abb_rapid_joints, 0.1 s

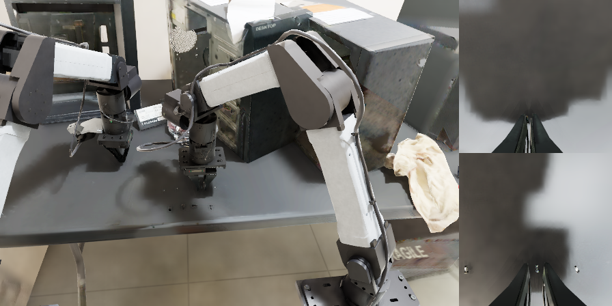R joints 41 123 88 -55 0 40, 302 -50 13, 0 1 -100, 1 -100 -1, 14. L joints -21 134 108 -64 0 -106, 420 148 13, 0 1 -100, 100 -9 0, 6. Camera -259 -1 553, 77 -15 -62, -14 -99 7
T_ROB_R: MoveAbsJ [40.6,122.7,88.0,-55.0,-0.2,40.4], vmax, fine, tool0;
T_ROB_R: g_MoveTo 14.2;
T_ROB_L: MoveAbsJ [-21.4,134.3,107.8,-63.5,-0.4,-105.9], vmax, fine, tool0;
T_ROB_L: g_MoveTo 5.9;

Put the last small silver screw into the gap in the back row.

T_ROB_R: MoveAbsJ [40.7,122.7,89.2,-57.1,-0.1,40.5], vmax, fine, tool0;
T_ROB_R: g_MoveTo 13.9;
T_ROB_L: g_MoveTo 0.0;
